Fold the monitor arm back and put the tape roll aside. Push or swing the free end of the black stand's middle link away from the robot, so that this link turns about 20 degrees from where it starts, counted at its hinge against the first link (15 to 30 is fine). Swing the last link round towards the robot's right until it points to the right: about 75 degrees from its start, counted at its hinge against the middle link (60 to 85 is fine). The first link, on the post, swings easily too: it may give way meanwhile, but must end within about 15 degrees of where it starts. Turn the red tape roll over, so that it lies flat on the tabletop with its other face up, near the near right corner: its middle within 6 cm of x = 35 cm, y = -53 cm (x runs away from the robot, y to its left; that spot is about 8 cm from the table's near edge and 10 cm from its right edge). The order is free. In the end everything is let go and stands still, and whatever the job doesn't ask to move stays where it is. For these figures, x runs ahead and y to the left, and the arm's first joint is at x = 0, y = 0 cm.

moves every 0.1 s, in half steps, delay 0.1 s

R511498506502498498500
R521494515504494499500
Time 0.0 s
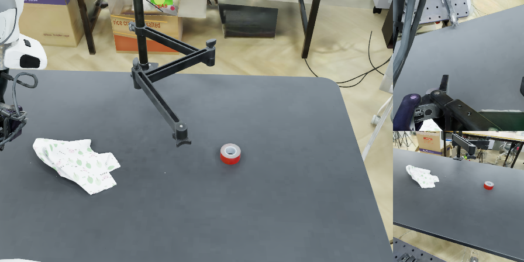C545 R401633371464591480411474538089e434527274

R552486536511486494500
R580478556516476491500
R610470577521468490500
R626466590525464489500
R634464598525460487500
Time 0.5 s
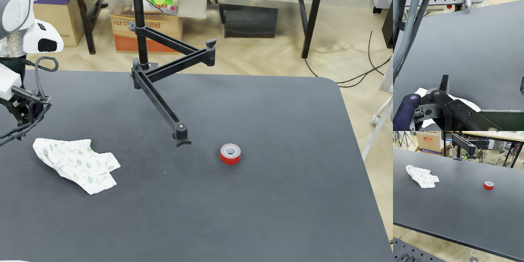C545 R412630378471594485407475525089e434527276

R638466603525460487500
R636468603526458485500
R638472603526458485500
R638478603526458485500
R639482603526458485500
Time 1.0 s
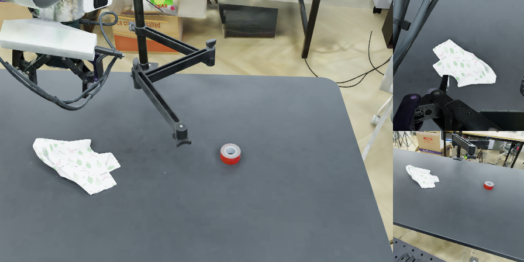C545 R438624396481598496402481497089e436526284

R639484603526458483500
R641484604526458483500
R631486595524460485500
R620486589522462484500
R592490569515472487500
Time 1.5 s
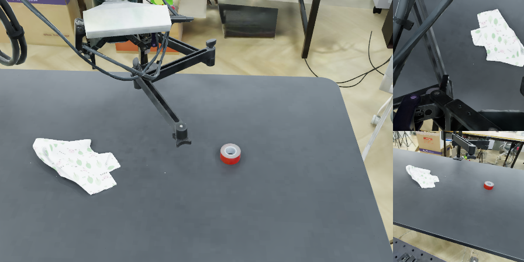C545 R463621413489599511405493470089e439526294

R566492553510478490500
R538494533506486493500
R520494521505492497500
R510492510502494498500
R507492508
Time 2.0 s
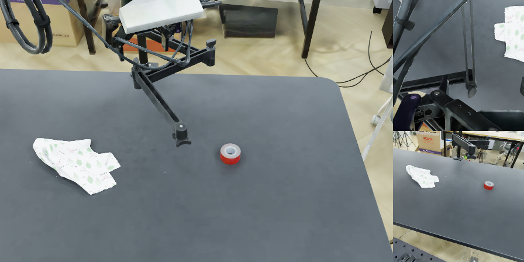C545 R473621420492599515408499461089e441527300

R507492506
R507494506
R505496503
R503498503
hold
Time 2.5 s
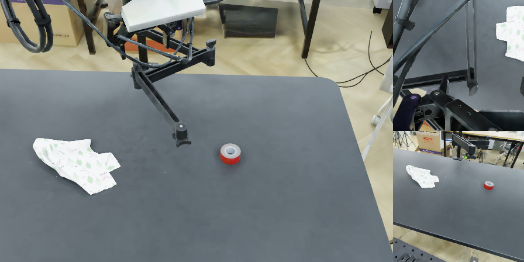C545 R474620421492598516409500459089e441527301

hold
hold
hold
hold
hold
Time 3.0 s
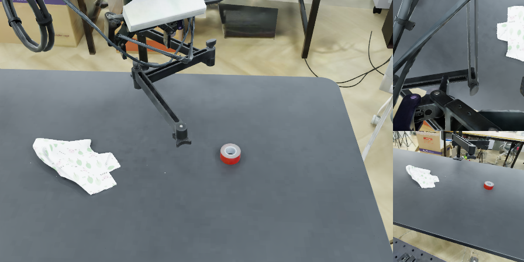C545 R474620421492598516409500459089e441527301

hold
R501510496500500500465
R501520494500498500465
R506552489500494500466
R511582486500490500481
R514610484502488500495
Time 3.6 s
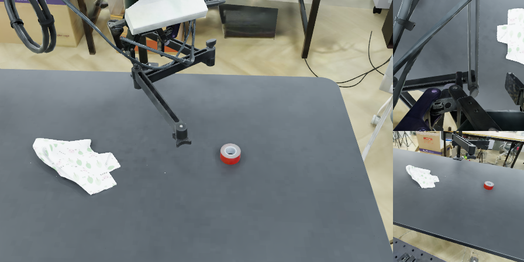C545 R475623421492599515410499457056e442527303

R514624483502488500500
R509612486502492500500
R504596489
R499564494
R497540495
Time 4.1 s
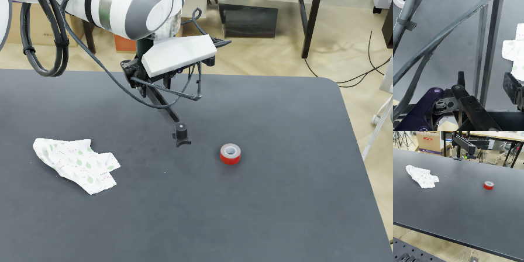C545 R477643419491599513413498451053e443529310

R497518495
R495504495
R495500495
R495500495
R495500495
R493500494
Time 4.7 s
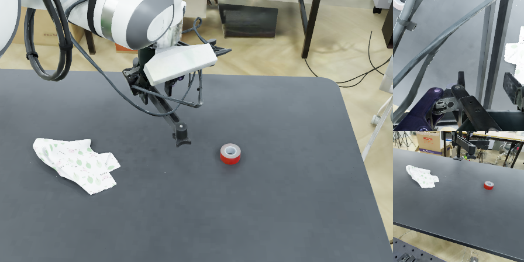C545 R478647419491599513413498451053e443530312

R493500492
R493498492
R493496492
R493492494
R495492497
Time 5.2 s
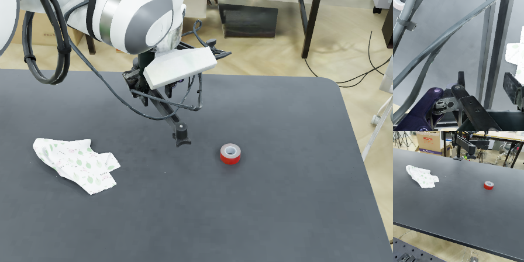C545 R478648418491599515413499452053e443529312

R496496499
R496500501
R498502502
R497504503
R499502504
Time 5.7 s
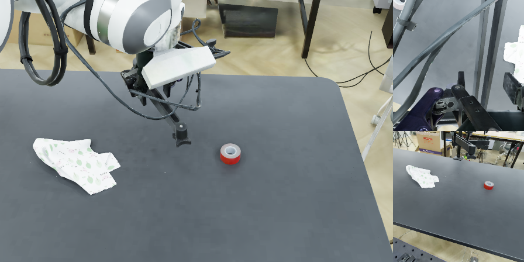C545 R477647418491598515413499451053e443529310

hold
R502502502
R502502502
R502502502
R502502502
R502502502
R502502502500500500460
R502502502500500500460
R502502502500500500460
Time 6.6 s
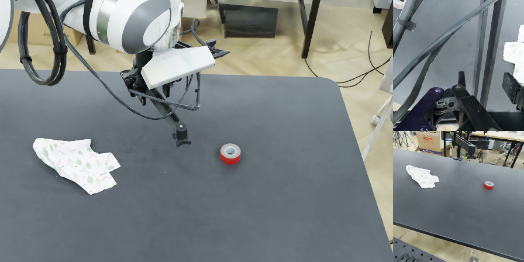C545 R477647418491598515413499451045e443529310

R502502502500500500463
R502502502500500500478
R502502502500500500481
R502502502500500500481
R502502502500500500481
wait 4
R503502507500494500490
R504502511500490500490
R507502526500478500490
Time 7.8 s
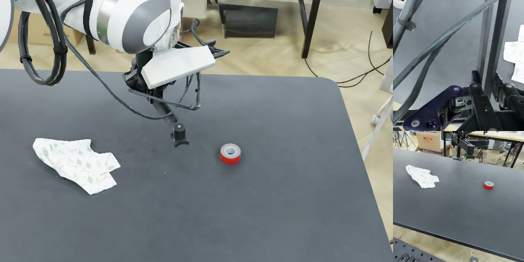C545 R477647418491598515413500451019e443529311

R510502537498466500490
R513502554498454500490
R517502565498446500490
R517502575498442500490
R513502581498440500490
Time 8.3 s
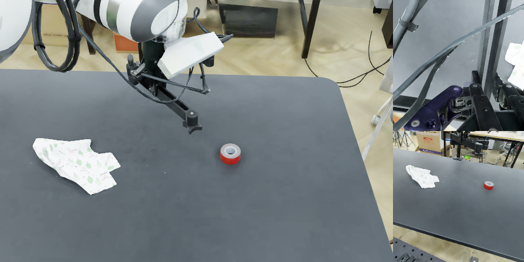C545 R478647426487598514427500432019e444532318

R510502586498438500490
R507502590498438500490
R507502591498438500490
R507502593498438500490
R505502589498444500490
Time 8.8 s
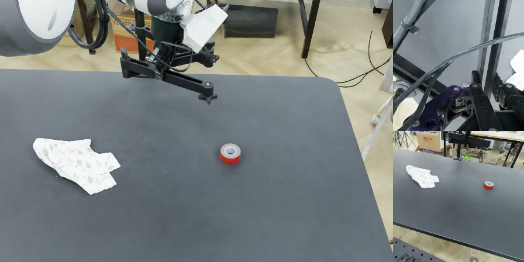C545 R480647441484598508458500409019e448539332

R505502583498448500490
R507502563497460497490
R509504545497470497490
R511504523495482497490
R511504506495488497490
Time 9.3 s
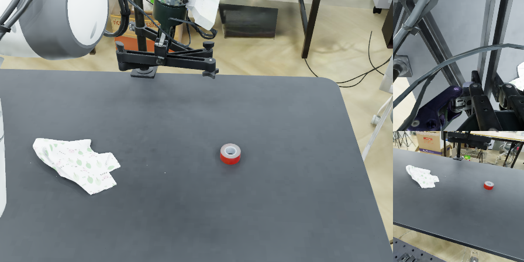C545 R479647454481598505483501401019e451548343

R513504497495494495490
R512504490495496495490
R513504488495496495490
R513504488495496495490
R513504488495496495490
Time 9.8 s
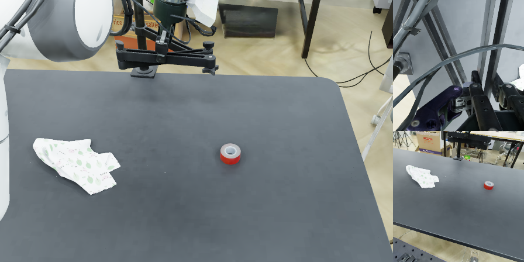C545 R479647456481598504486501401019e451550344

R512504490495498497490
R510504492
R508504491
R506502493
R503502495
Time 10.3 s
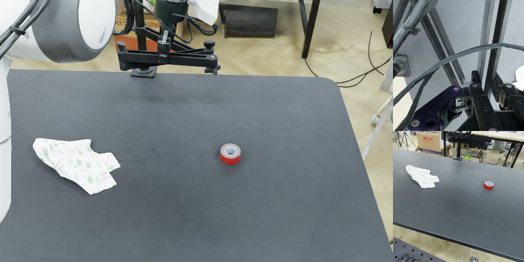C545 R480647455482598502488500401019e452550345

R501502496
hold
hold
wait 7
R498502500500502500540
R498502500500502500540
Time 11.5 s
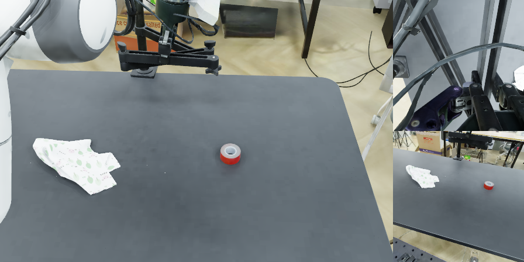C545 R481647455482598502488499401019e452551345

R498498500500502500540
R497486503502502498540
R499454506506500493540
R499428506508498490536
R509408488511492478524
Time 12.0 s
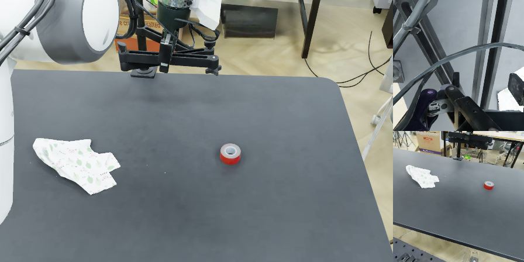C545 R482649454483599499488497401070e452551345

R515398466513488470513
R534412426514484456500
R548432392518480446500
R556468365519476441500
R552494352519472439500
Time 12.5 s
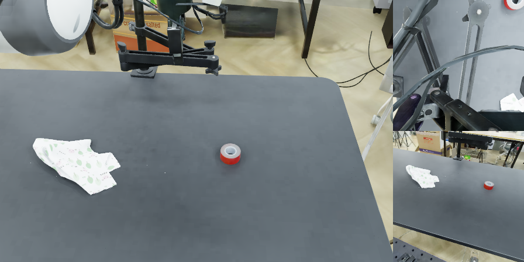C545 R493639447511599502499502400088e448543336

R541536364521470439500
R528560387520470443500
R500554424518476463500
R492560451517478469500
R491544476515482477500
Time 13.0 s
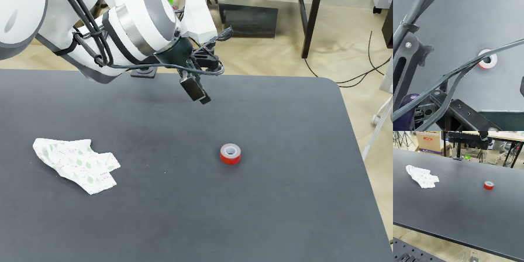C545 R506650426549586514518505402088e445534322

R499552485514482472500
R498556491514484474500
R502572490513482470500
R499568496511484476500
R506586491511482468500
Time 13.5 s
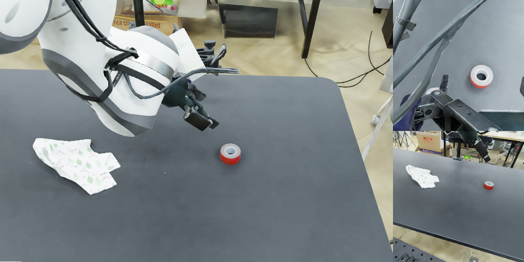C545 R510662421566571525530505405088e444537328

R503566497510484473500
R509574498511484468500
R513584497512480462500
R511572498511484466500
R500564498507488475500
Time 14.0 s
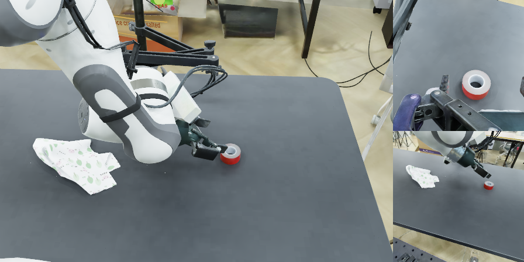C545 R515678418577552537542501409088e441545341

R489536502504492489500
R486508509505494497500
R488488510
R488480508
R487480503
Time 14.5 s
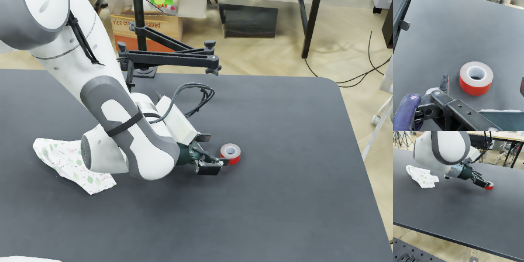C545 R516686417580543541547498412088e439553349

R486482499
R486484497
R487486495
R488492491
R492496488
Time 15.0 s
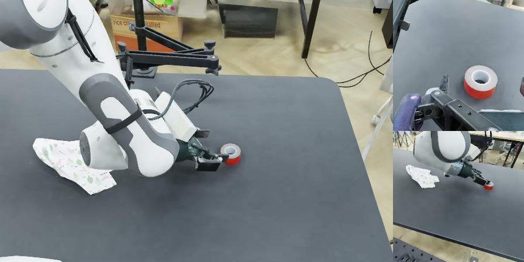C545 R515684419580543542547500412088e439552348

R496500491
R499502494
hold
hold
R503500503
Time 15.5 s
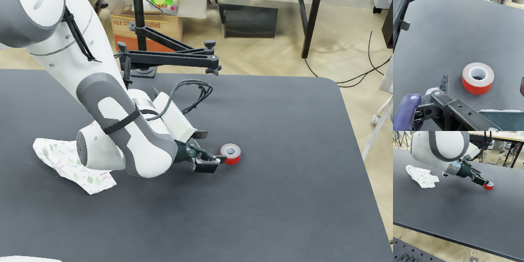C545 R514684417579544542547500412088e438551347

R503500503
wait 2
R502502502
R501502504
R501502504
R505506505
R510512508
R524524513
R539538521
R550554525
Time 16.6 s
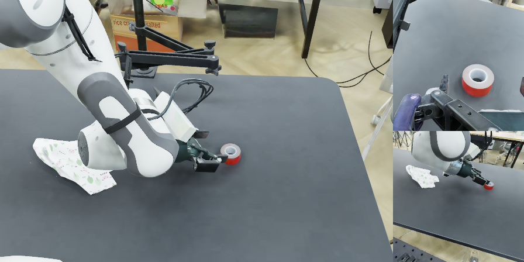C545 R515684418579544542547500412088e439552348

R559564529
R553564528
R546558526
R530546521
R517534516
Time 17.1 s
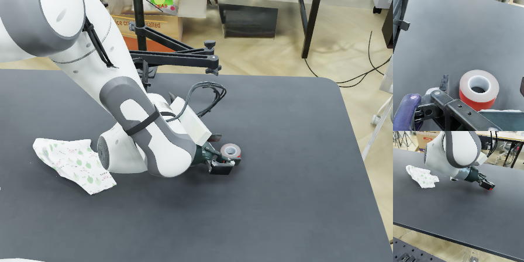C545 R524691421580544542547499412088e442559353

R508524512
R504518509
R503516507
R503516505
R503516503
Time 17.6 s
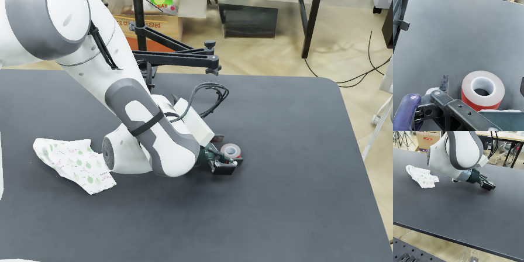C545 R525693422579544542547500412088e442561355

R503514503
R502510502
R500504502
hold
hold
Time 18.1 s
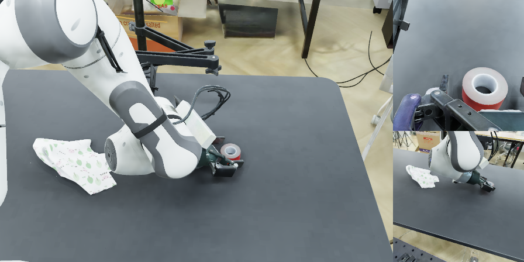C545 R525695423579544542547500412088e444563356

R498496500
R500496498
R500496498
R500496498
R500496498
R500496498
R500496498
R500496498500502500460
R500496498500502500460
R500496498500502500460
R500496498500502500460
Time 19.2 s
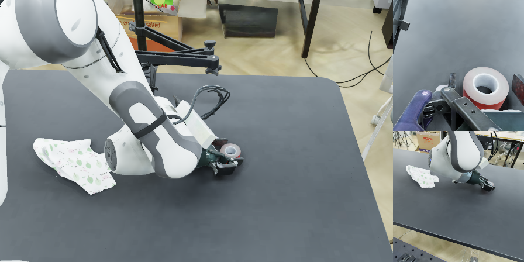C545 R525695423579544542547500412065e444563356

R500496498500502500460
R498498498498502500460
R498498498498502500460
R498498498498502500460
hold
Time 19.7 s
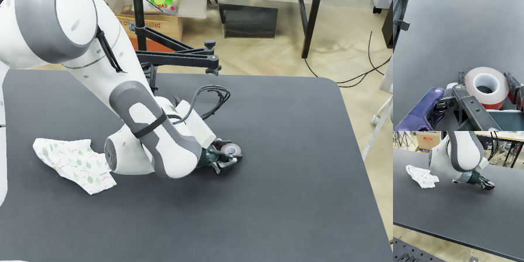C545 R525695423579544542546500411052e444563356

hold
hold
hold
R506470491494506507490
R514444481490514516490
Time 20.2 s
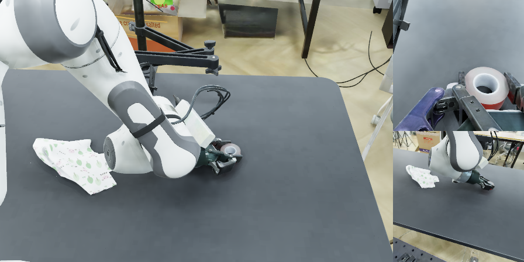C545 R525695423580545540545500411052e444562355

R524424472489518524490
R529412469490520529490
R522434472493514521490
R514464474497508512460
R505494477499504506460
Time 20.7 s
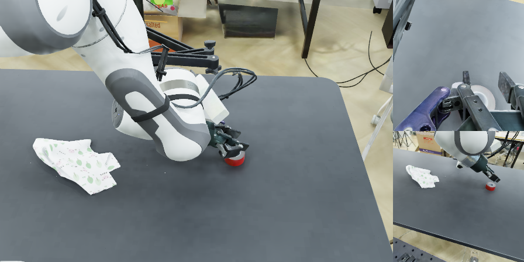C545 R529682420576558530536500407034e446553348

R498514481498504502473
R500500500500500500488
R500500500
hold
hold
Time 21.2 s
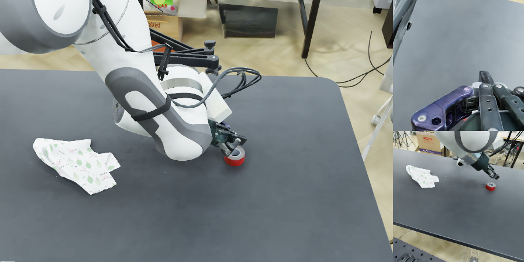C545 R529681418575559529535501406000e447551346

R502500502500498498540
R499502504501498496540
R499508506504494491540
R498512508505490487540
R496522507508488481540
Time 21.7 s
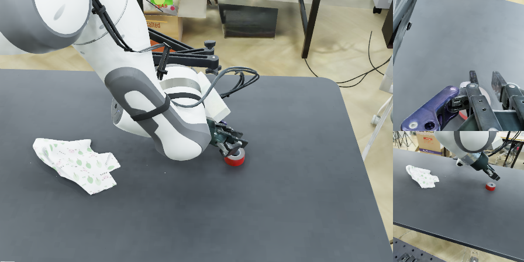C545 R528681419576558530537500407031e447551346

R494530509510486480540
R496540511510486480540
R495548513510486482528
R499554514507490485516
R503560515506492489505
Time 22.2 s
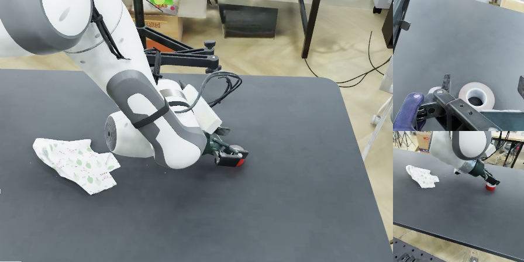C545 R527685420579548538544499410086e445554349

R506556518505494495500
R510550521507496497500
R511538523507496497500
R510528521506496499500
R508522518506496499500
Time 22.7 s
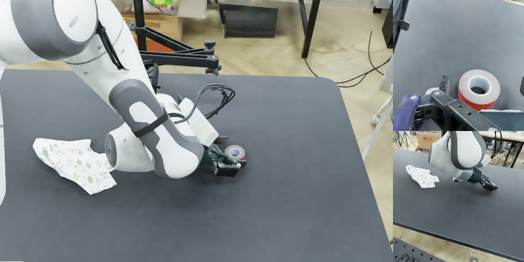C545 R527692420580545539545498411089e445559354

R507516516506496499500
R507514516504496499500
R507512514
R507514514
R506514511
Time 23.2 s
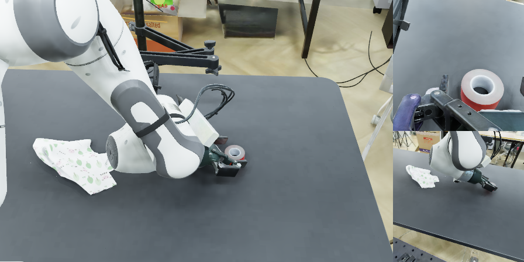C545 R527693421580545540546498411089e445561355

R507512508
R503508505
hold
hold
R500494498
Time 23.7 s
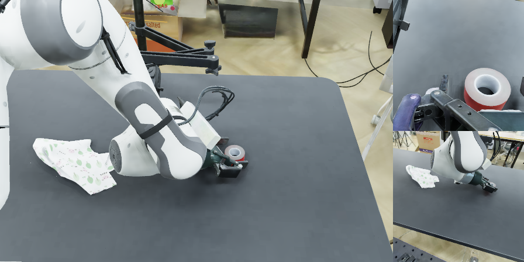C545 R528695422579544542547499412089e445563356

R498494498
R498496498
R498496498
R498496498
R498496498
R498496498
R498496498
R498496498500502500460
R498496498500502500460
R498496498500502500460
R499498496500502500460
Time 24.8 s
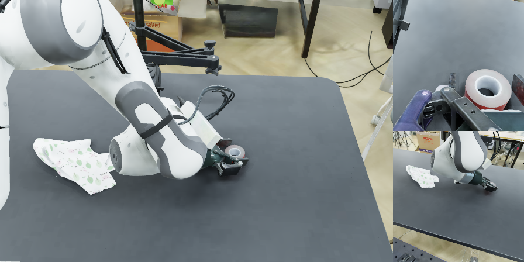C545 R528695422579544542547500412065e445563356

R499498496500502500460
R499500494500502502460
R499500494500502500460
R499500494500502500460
R499500496
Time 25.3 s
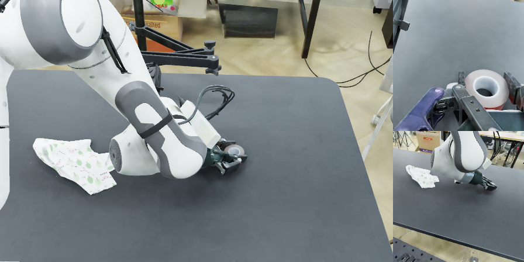C545 R528694422579544542547500412052e445563356

hold
hold
hold
R506472491496506509490
R514446483492514519490
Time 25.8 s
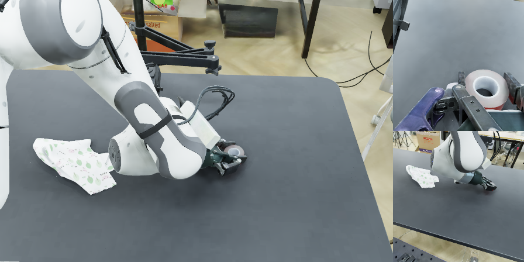C545 R528694422580544541546500411052e446562355

R522424474486518526490
R529410467485520530490
R522430474489512522490
R512460482493504513490
R501490488495500505490
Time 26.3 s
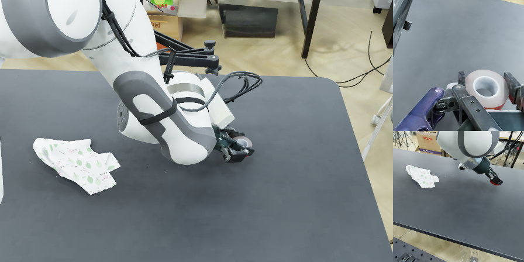C545 R532682418577557529535501406052e449553348

R495508495
R496512501
R497508505
R500506508
R503506507
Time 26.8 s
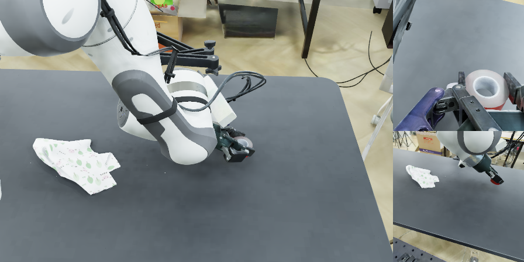C545 R531681416576559528534501406052e449550345

R505506505
R507504506
R507502508
R507500508
R503500505
